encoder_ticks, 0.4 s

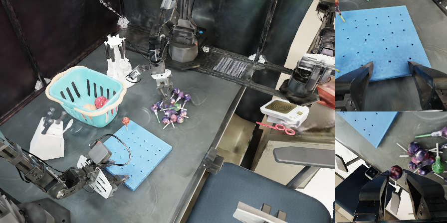R joints 8 0 30 27 39 52, -123 -73 111, -35 36 -86, 39 -78 -49, 23. L joints -19 1 80 -3 -44 3, -86 190 24, -24 -78 -58, -95 30 -1, 63. Camera -426 516 782, 31 -60 -73, -89 -46 1
2143,2048,2385,2352,2487,2641,23,1830,2056,2958,2009,1543,2087,63

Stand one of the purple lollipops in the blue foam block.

2212,2073,2480,2487,1969,2283,0,1829,2073,2961,2007,1548,2085,63
